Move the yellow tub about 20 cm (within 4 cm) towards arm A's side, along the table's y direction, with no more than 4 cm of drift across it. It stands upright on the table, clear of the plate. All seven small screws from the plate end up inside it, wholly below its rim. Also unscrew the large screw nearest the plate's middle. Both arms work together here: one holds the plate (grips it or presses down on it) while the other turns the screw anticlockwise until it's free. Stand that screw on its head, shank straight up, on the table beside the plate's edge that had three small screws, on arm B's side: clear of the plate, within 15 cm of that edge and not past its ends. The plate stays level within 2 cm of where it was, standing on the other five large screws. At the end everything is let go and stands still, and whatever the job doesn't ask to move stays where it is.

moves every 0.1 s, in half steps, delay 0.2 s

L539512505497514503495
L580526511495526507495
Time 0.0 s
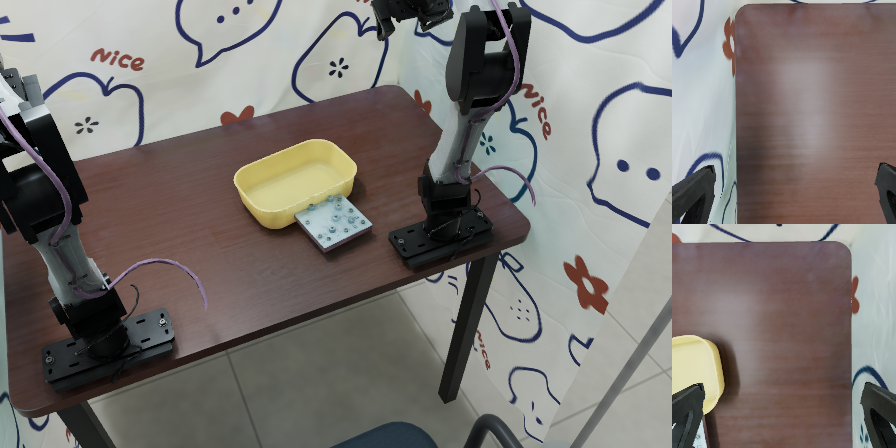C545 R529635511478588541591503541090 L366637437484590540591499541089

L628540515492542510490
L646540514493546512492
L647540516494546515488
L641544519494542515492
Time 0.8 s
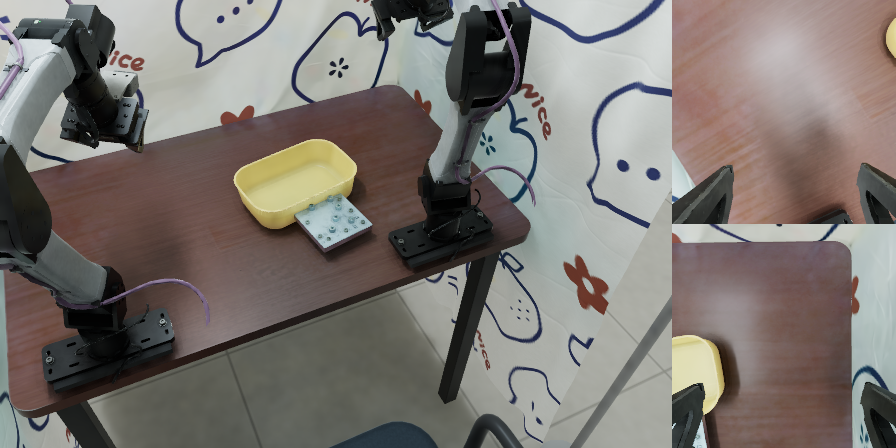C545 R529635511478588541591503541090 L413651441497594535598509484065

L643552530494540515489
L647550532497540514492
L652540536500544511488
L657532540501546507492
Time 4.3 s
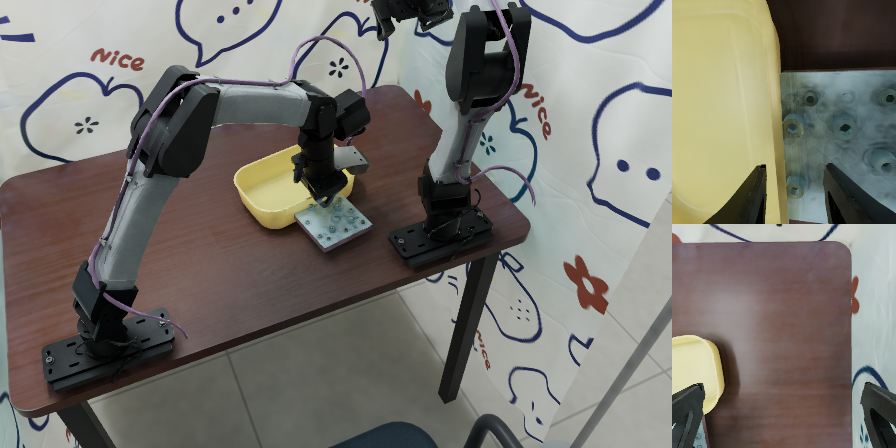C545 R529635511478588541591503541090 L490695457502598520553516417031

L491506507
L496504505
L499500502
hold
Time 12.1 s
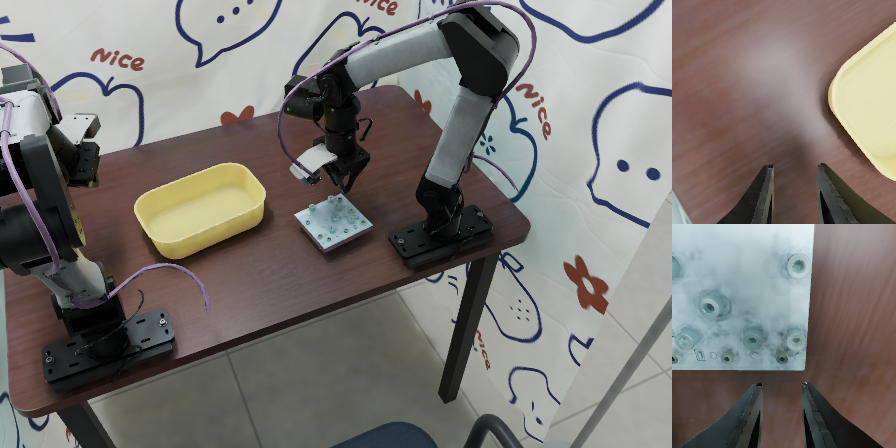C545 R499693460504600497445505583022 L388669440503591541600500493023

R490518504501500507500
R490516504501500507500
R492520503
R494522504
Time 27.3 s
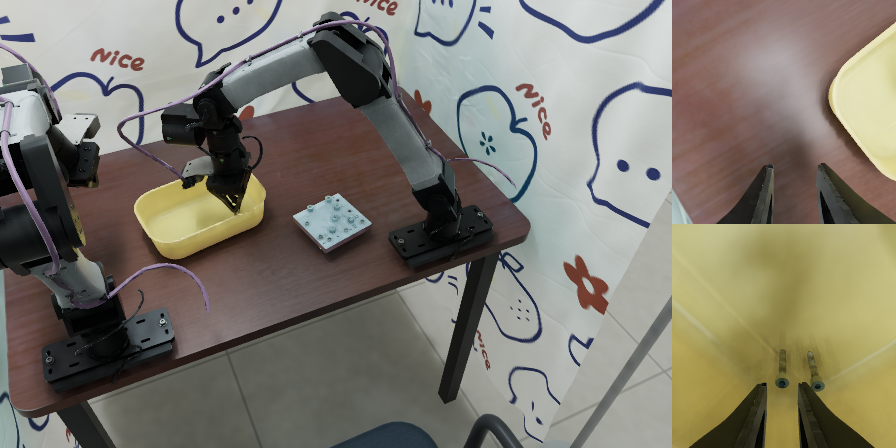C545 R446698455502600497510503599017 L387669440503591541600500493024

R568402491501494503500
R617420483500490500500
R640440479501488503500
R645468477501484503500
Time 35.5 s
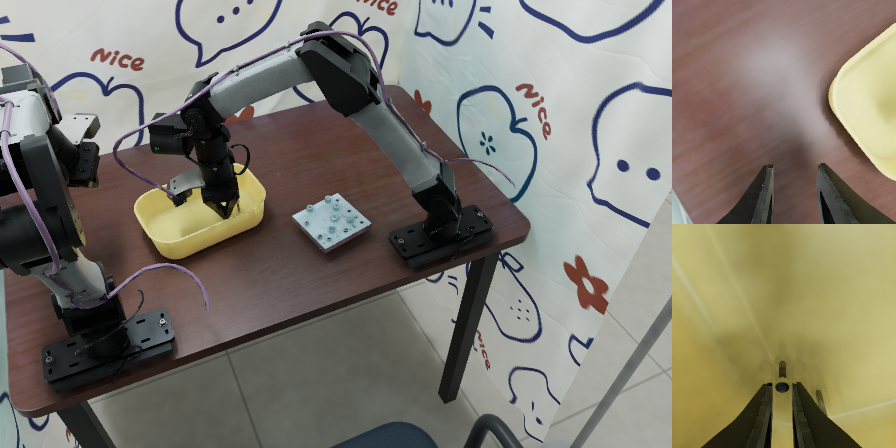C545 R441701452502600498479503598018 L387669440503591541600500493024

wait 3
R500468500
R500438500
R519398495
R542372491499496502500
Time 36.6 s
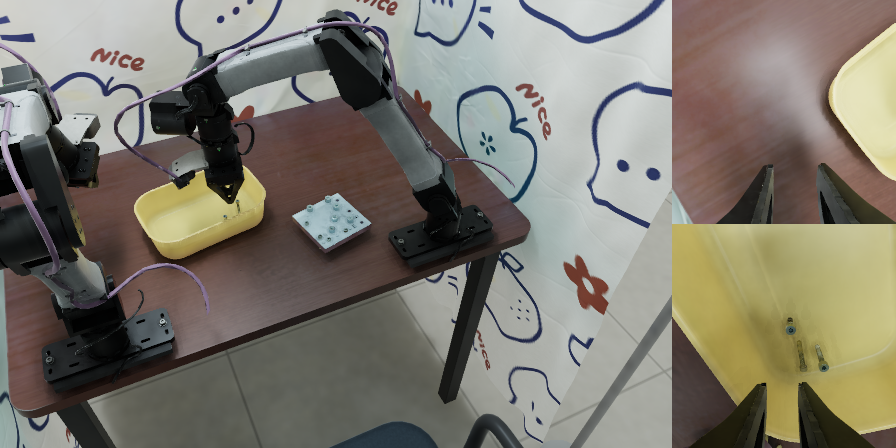C545 R455685449504600497474504597017 L387669440503591541600500493024

R639480470500480506500
R630484473500480511500
R626486471499480513500
R628488472500480511500
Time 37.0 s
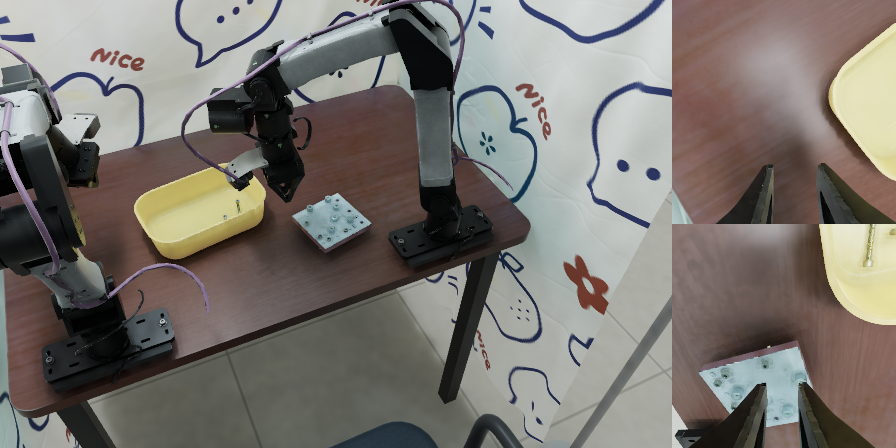C545 R481683443506600497465505593017 L387669440503591541600500493024

R607520476501484509500
R588550480500486506500
R551566491500492504500
R515560495500496506500
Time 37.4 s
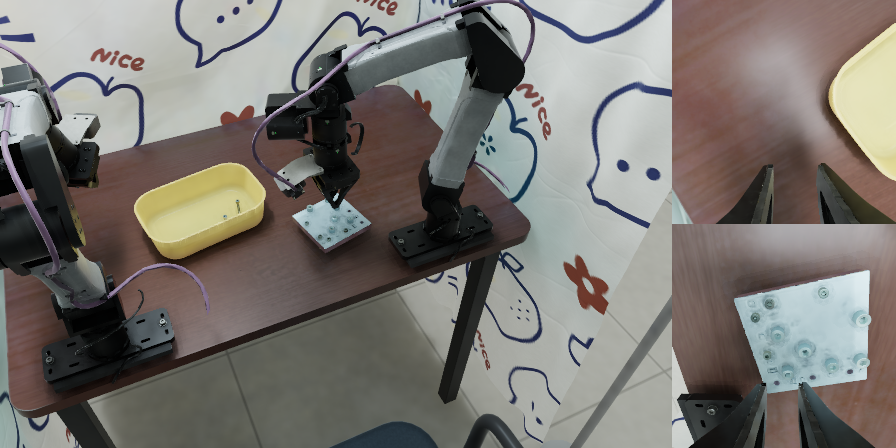C545 R501687439506600498456505590017 L387669440503591541600500493024

R486532498499500513500
R477512497500500515500
R483502500500500511500
R489500500499500508500
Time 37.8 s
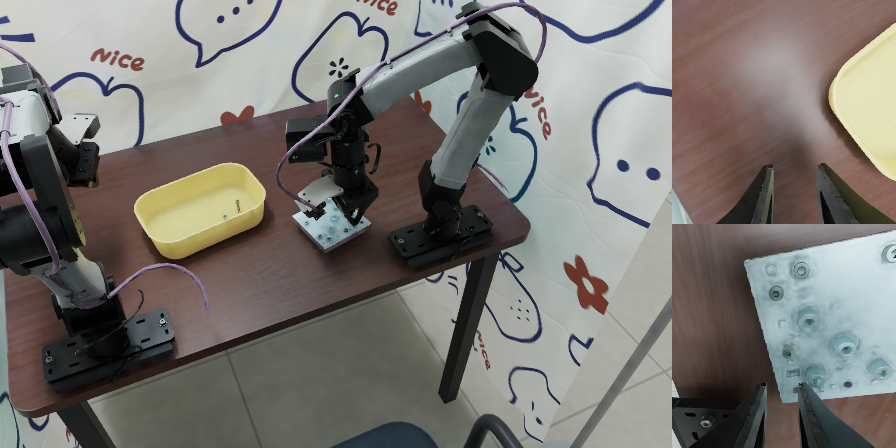C545 R502693439505600498455504589017 L387669440503591541600500493024

R496500500
hold
hold
R498496499
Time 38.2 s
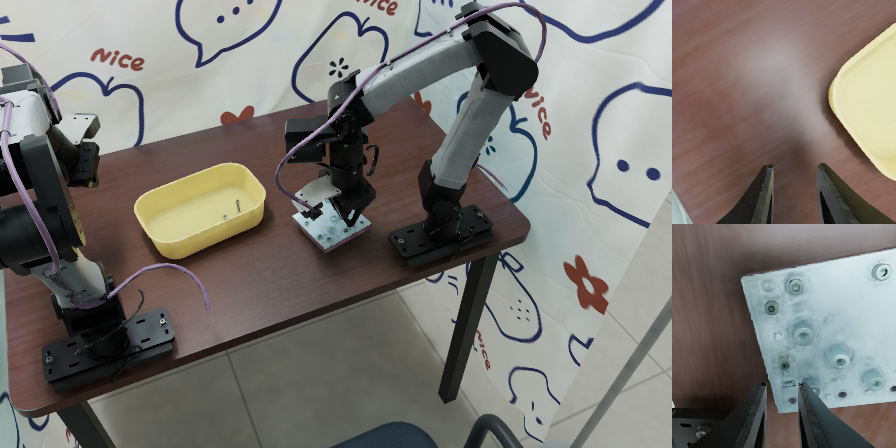C545 R501694439503600498455503589017 L387669440503591541600500493024

R498496499
hold
hold
hold
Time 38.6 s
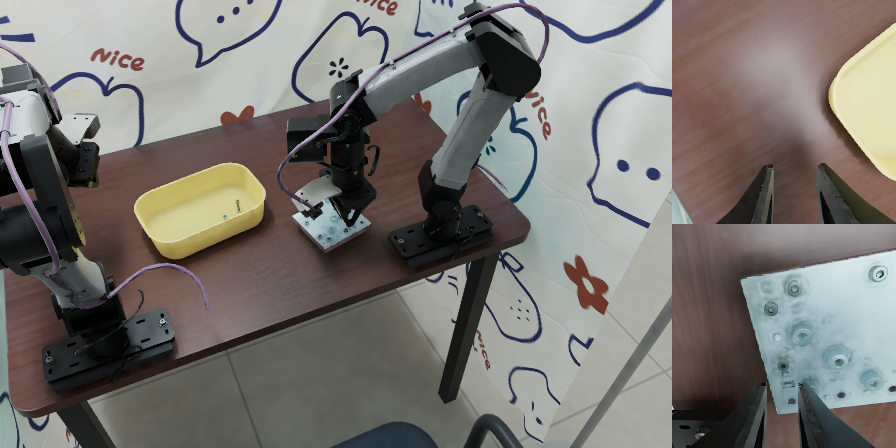C545 R501693439501600498455503589017 L387669440503591541600500493024

hold
R498510499
R498518499
R497522501
R496520500
R496520500
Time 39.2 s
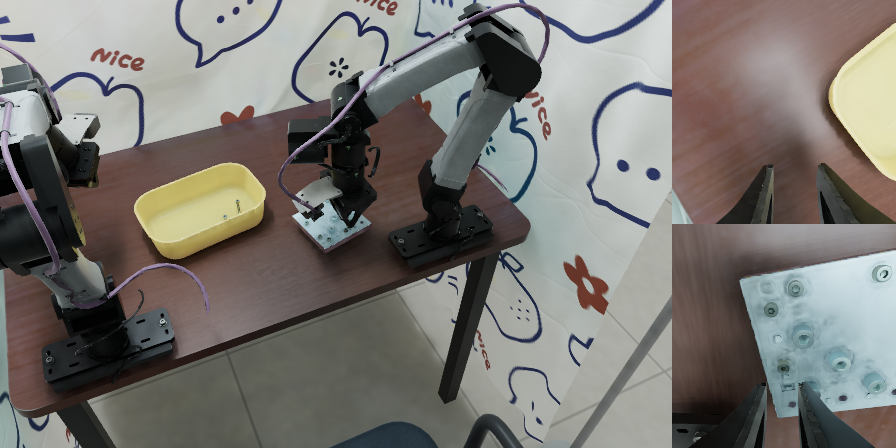C545 R501695439501600498455502589017 L387669440503591541600500493024

R496522500
R497522501
R496520500
R496512500
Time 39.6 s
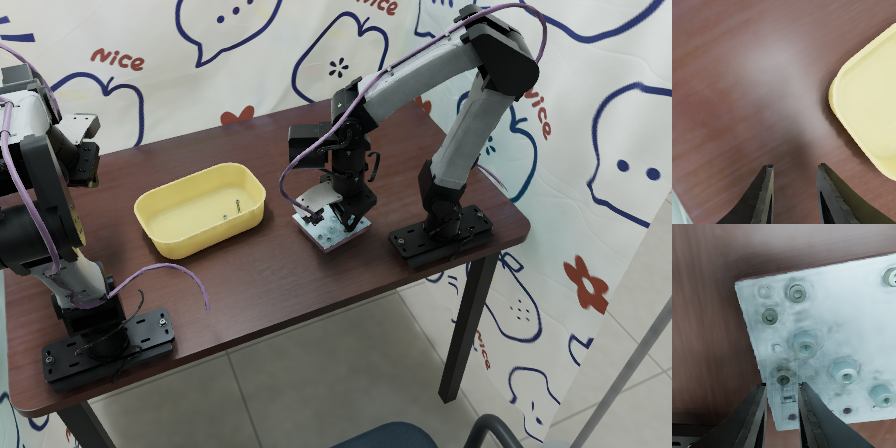C545 R501698439501600498454502589017 L387669440503591541600500493024

R496508500
R498506499
R500506500
R502506501
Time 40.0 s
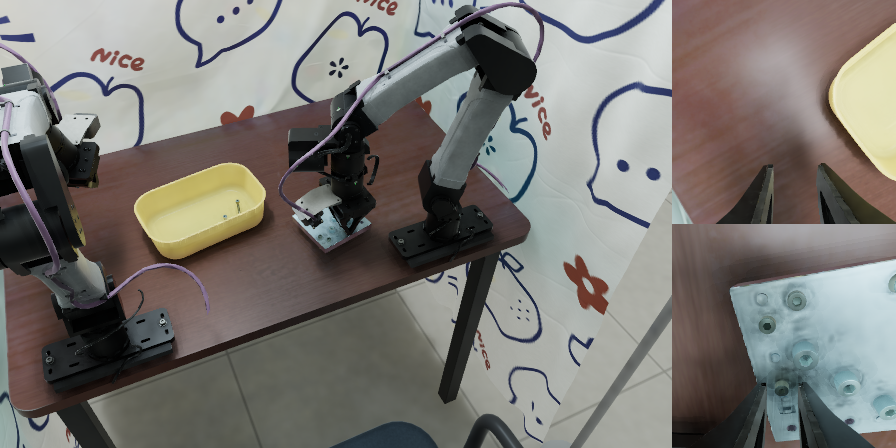C545 R500698439500600498454502589017 L387669440503591541600500493024

R502504501
R502504501
hold
hold
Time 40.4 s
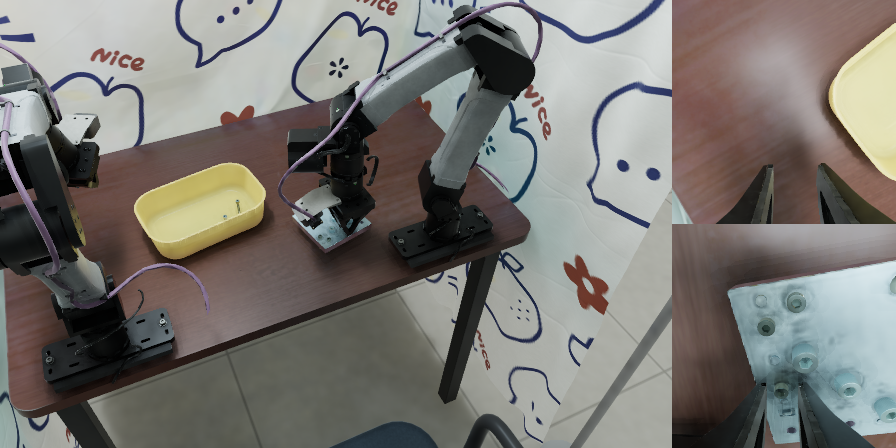C545 R500699439501600498454503589017 L387669440503591541600500493024

hold
hold
R500500500501502498489
R500500500501502498489
hold
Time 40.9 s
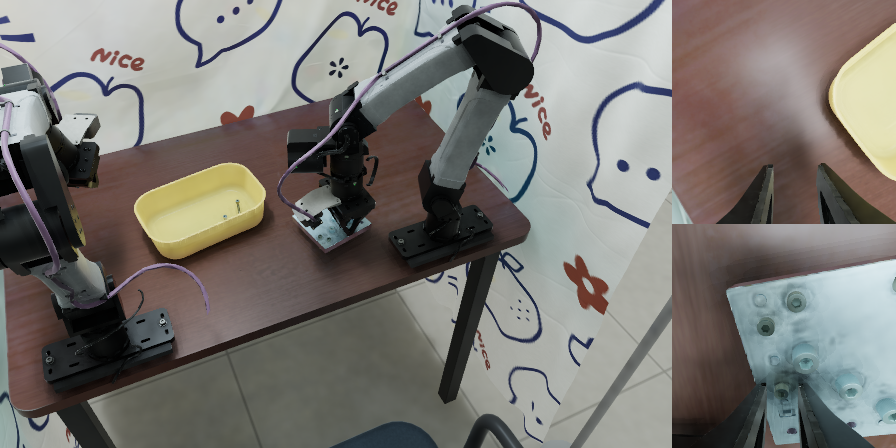C545 R500699439501600498455503589009 L387669440503591541600500493024

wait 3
R503482499501500498506
R502466501
R500436500
R497412501
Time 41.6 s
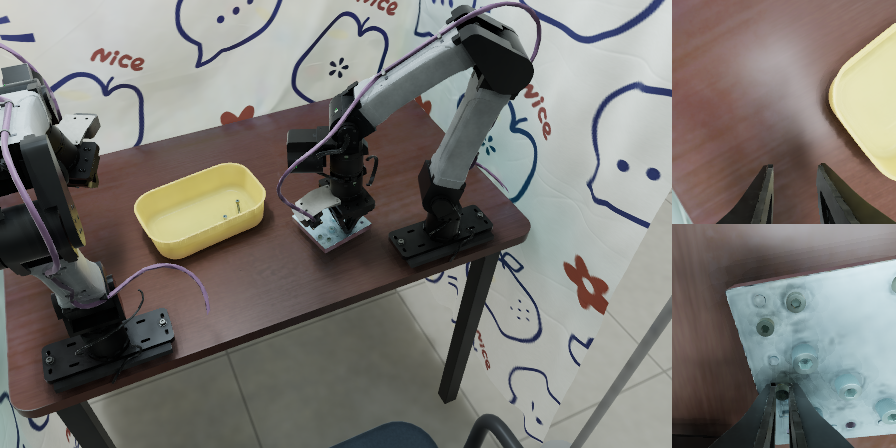C545 R500698439502600497455503589007 L387669440503591541600500493024

R468394511501504503500
R437390522501508503500
R400422535503512499500
R384464541500512494500
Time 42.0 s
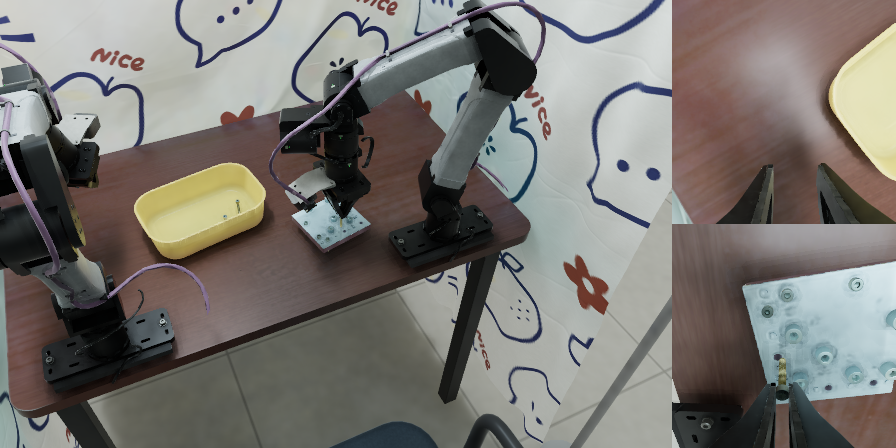C545 R494684440499600497457502590007 L387669440503591541600500493024

R376492545501512492500
R369496546502512496500
R360488547502512501500
R358486546502514501500
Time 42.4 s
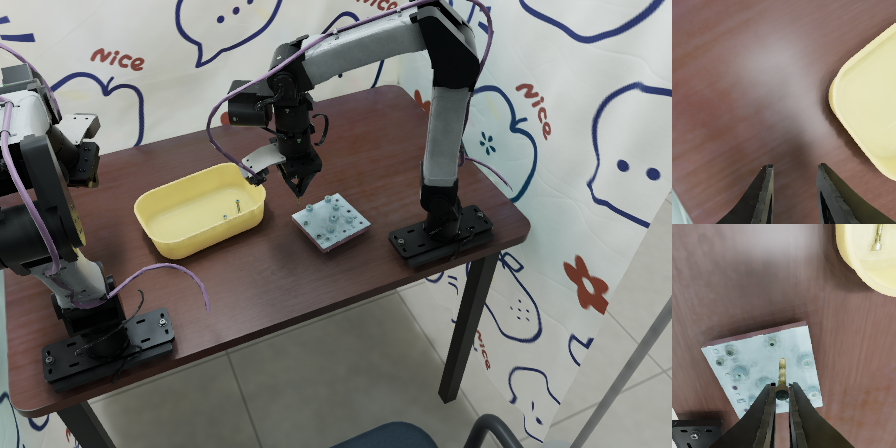C545 R469681448502600497465503594007 L387669440503591541600500493024

R367502545501516498500
R377520543502518496500
R423556529500514494500
R458582518500510494500
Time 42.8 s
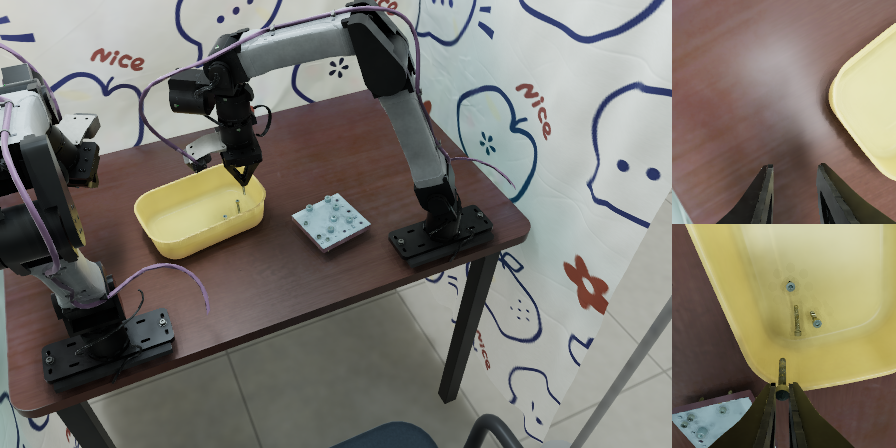C545 R444684456500600497471502596007 L387669440503591541600500493024

R491582505500506496500
R492572503
R490544504
R486522503502504505500
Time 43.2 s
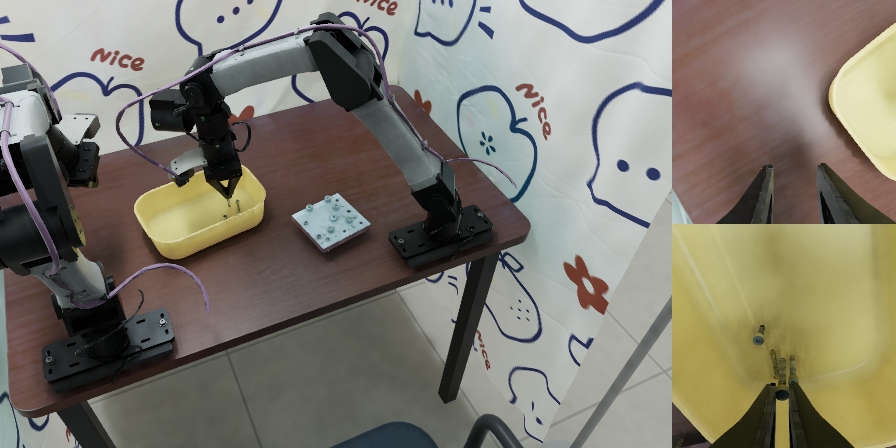C545 R443695457504600497473504596007 L387669440503591541600500493024

R488508504502504505500
R492506503
R497506501
R499504502
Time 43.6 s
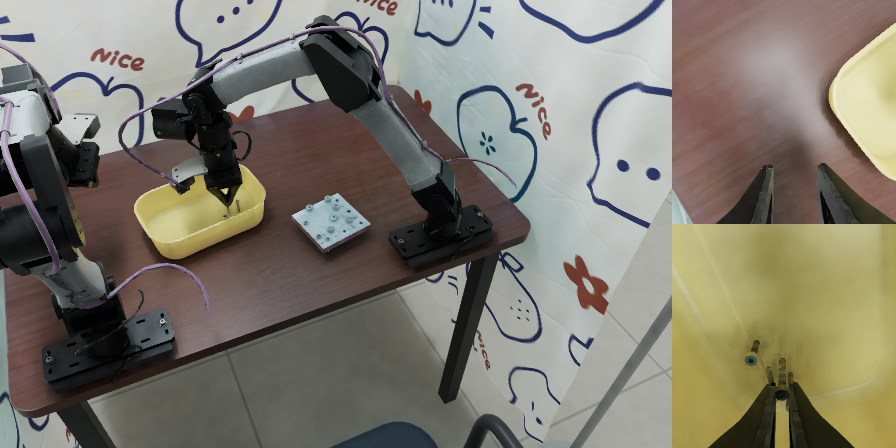C545 R441697457502600497473503596007 L387669440503591541600500493024

R502504501
R502504501
R502504501
hold
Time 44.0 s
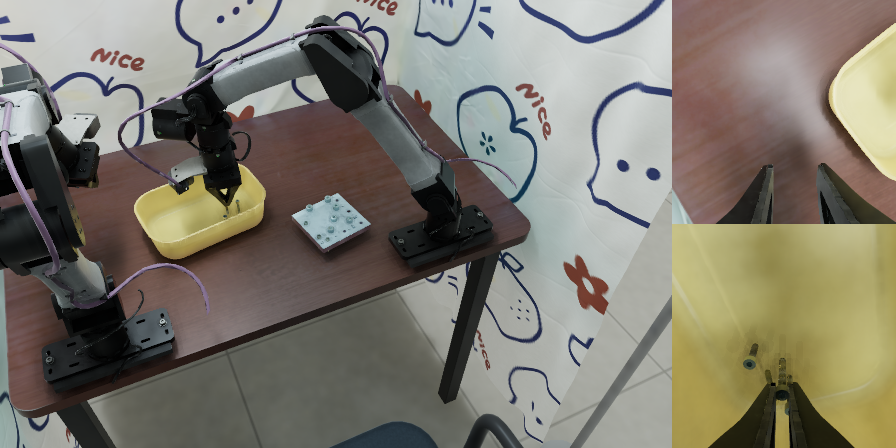C545 R441698457501600497474503597007 L387669440503591541600500493024

hold
R502502501501500498514
R502500501501500498510
R500500500500500500506
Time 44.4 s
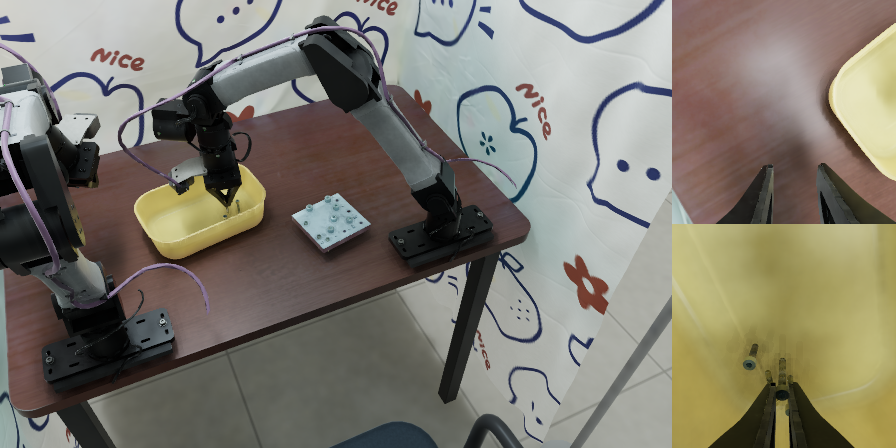C545 R441698457502600497475503597014 L387669440503591541600500493024

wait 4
R502468501
R503440499
R532412485500502500500
R560394470501504503500
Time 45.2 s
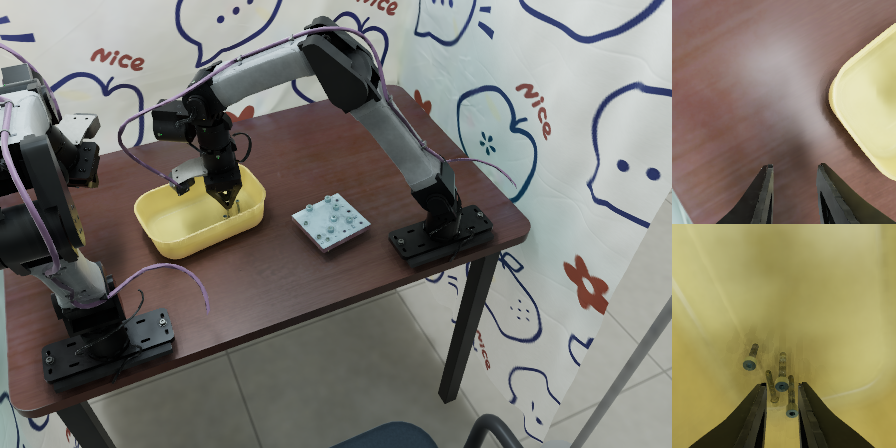C545 R442696457503600497475504597017 L387669440503591541600500493024

R601410453501508503500
R626430439501510503500
R632458431501510503500
R621476431500512504500
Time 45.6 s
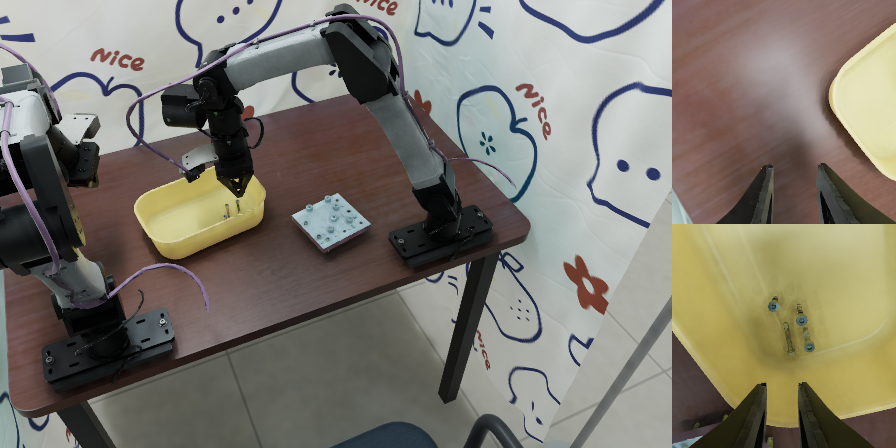C545 R458686451505600497479504598017 L387669440503591541600500493024

R613484436501514509500
R610484437502516512500
R592506444501516513500
R575530453499514513500
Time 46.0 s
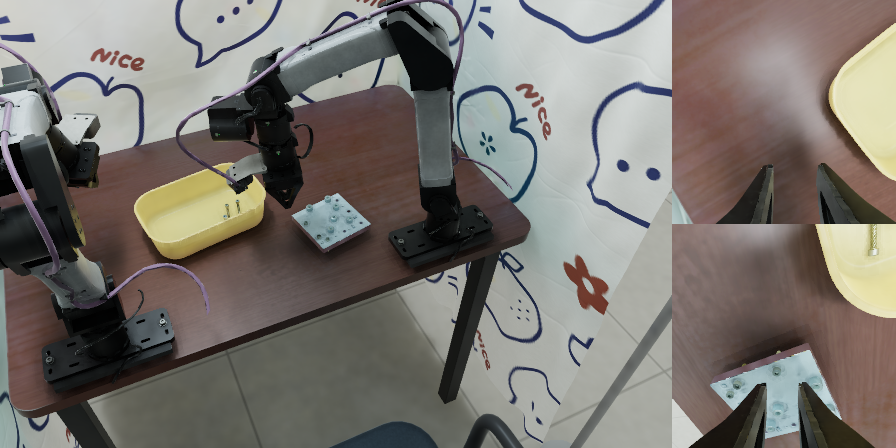C545 R480685440506600498483503598017 L387669440503591541600500493024

R540546471500512511500
R511548483498510510500
R484524491499506513500
R477506493498504514500
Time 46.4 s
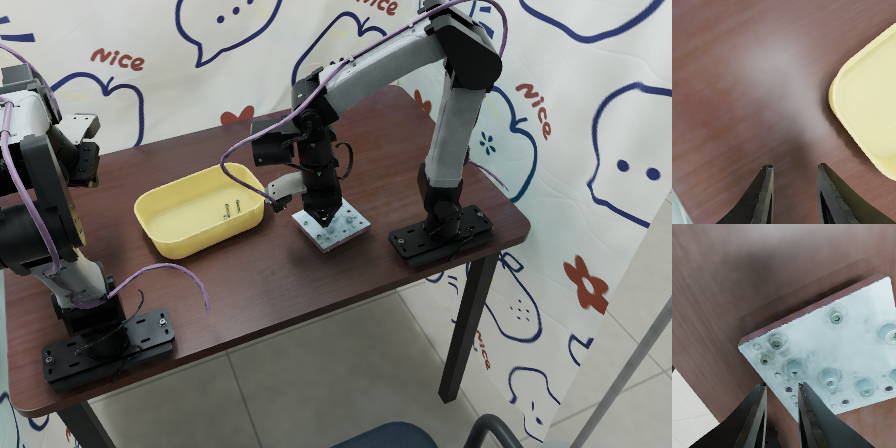C545 R491692436507600498488503599017 L387669440503591541600500493024

R481498494500500511500
R488498493499500508500
R494496493
R496496494
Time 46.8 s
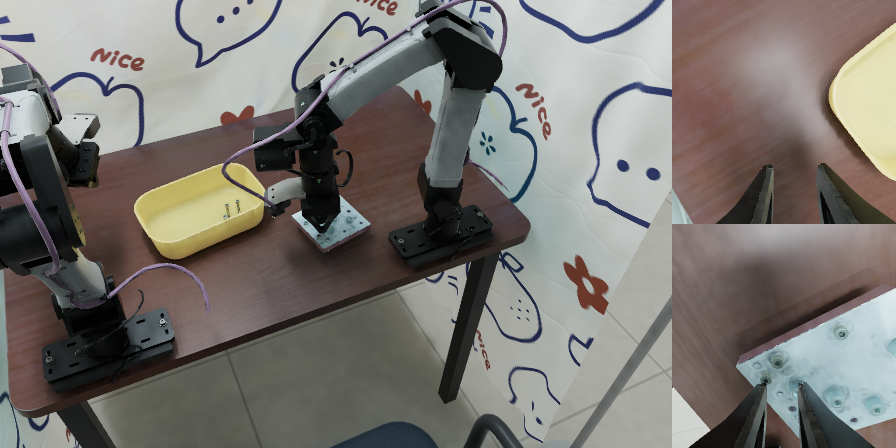C545 R488694436503600498490503599017 L387669440503591541600500493024

R497496497
R499496497
R498496499
R498496499
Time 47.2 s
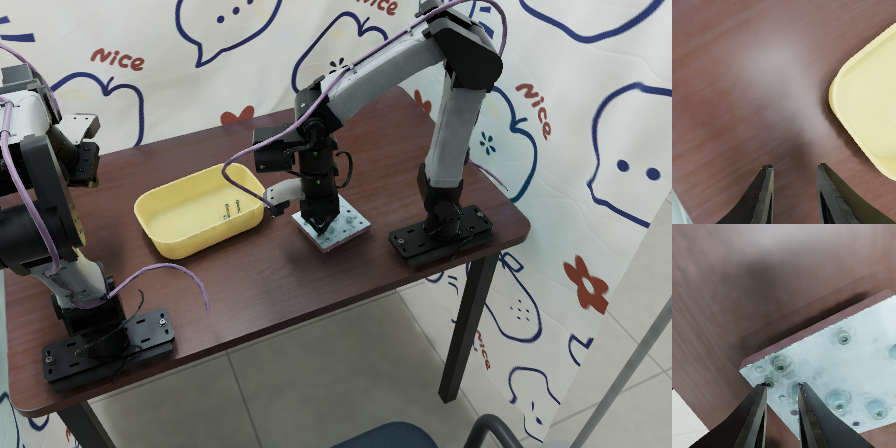C545 R488694435502600498489503599017 L387669440503591541600500493024

R498496499
hold
hold
hold
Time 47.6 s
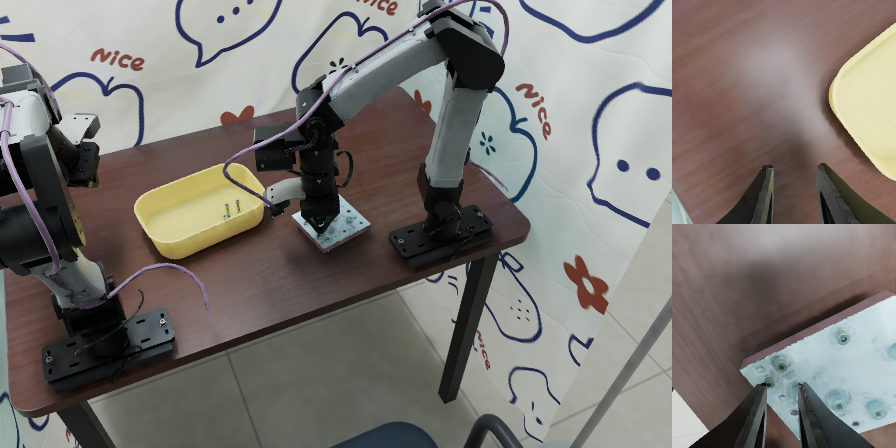C545 R488693435501600498489502599017 L387669440503591541600500493024

R498508499
R498516499500502500500
R498522499
R498522499
R498524499
R498526499
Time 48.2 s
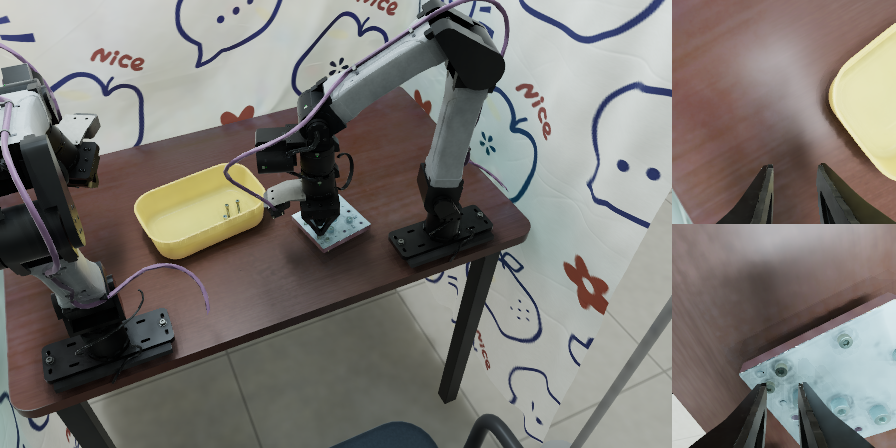C545 R488695435500600497490502599017 L387669440503591541600500493024

R500528500
R500526500
R500518500
R500514500
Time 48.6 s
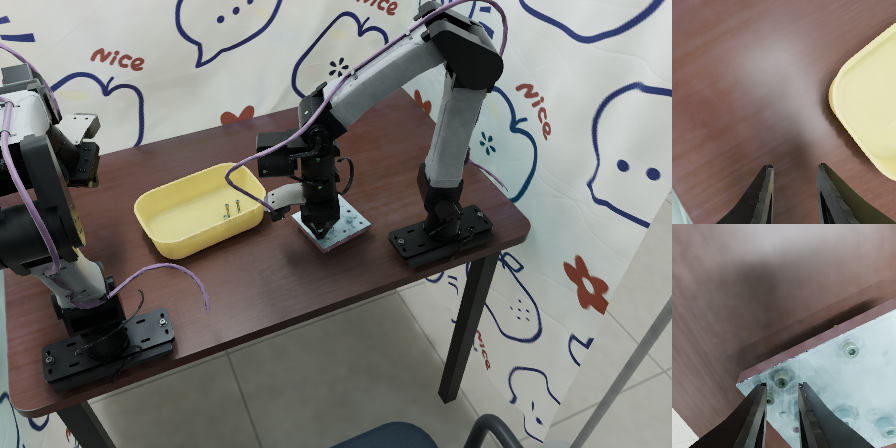C545 R488697435499600497490502599017 L387669440503591541600500493024

R502512501
R502512501
R504510500500502494500
R504510500500502494500
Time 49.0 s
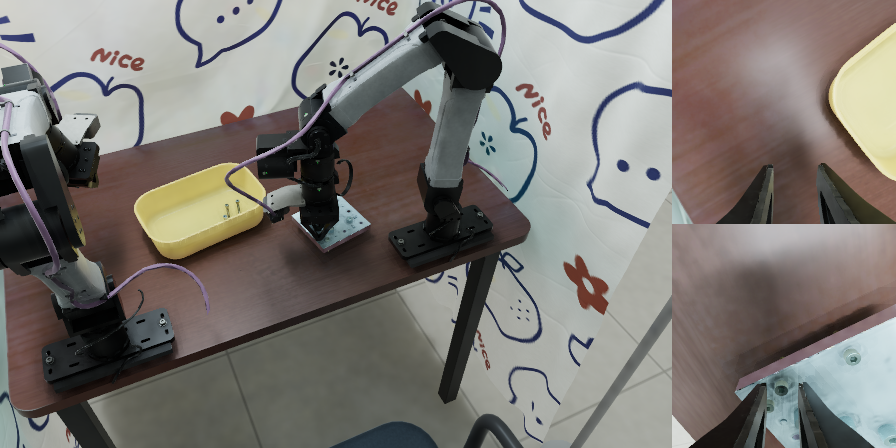C545 R487698435499600497490502599017 L387669440503591541600500493024

R504508502
R502504501
hold
hold
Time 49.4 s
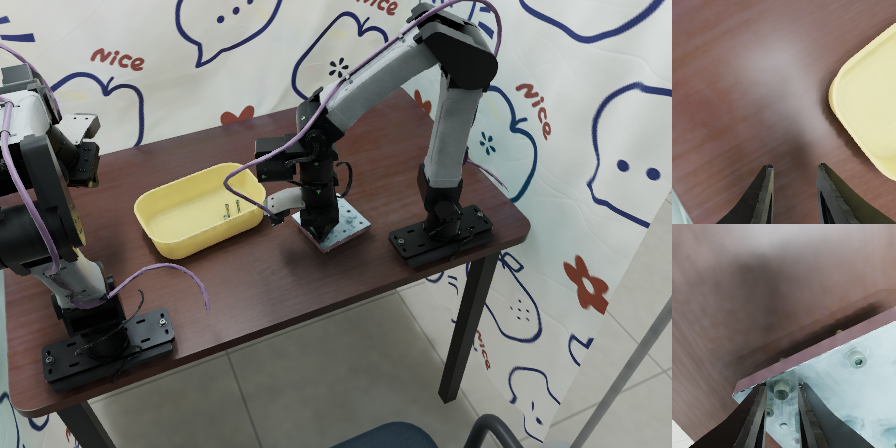C545 R488699435501600498490502600017 L387669440503591541600500493024

hold
R500500500500500500489
R500500500500500500489
hold
hold
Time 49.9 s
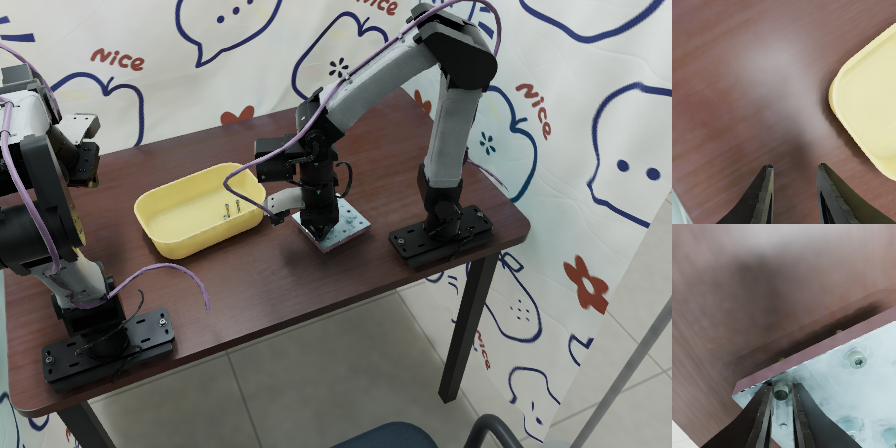C545 R488699435501600497491503600007 L387669440503591541600500493024

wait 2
R500484500
R500468500
R500440500
R499418502
R475394507499498502500
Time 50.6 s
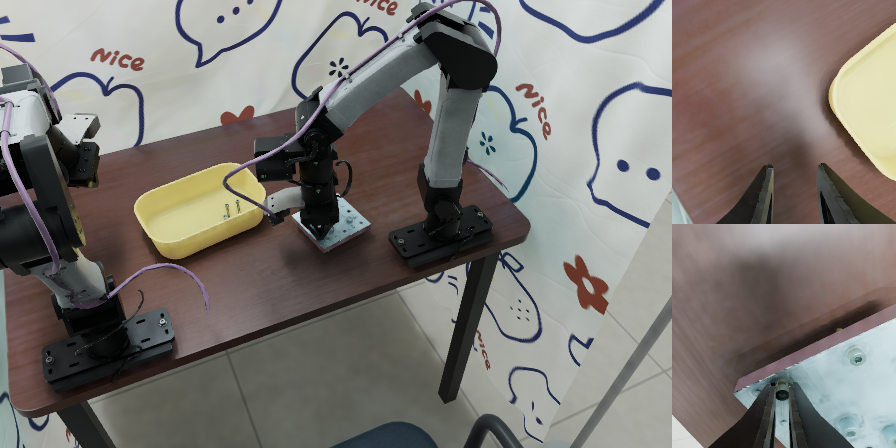C545 R487696435502600498491503600007 L387669440503591541600500493024

R456378512499494502500
R417406524499488502500
R400450535500480494500
R391492540501476487500
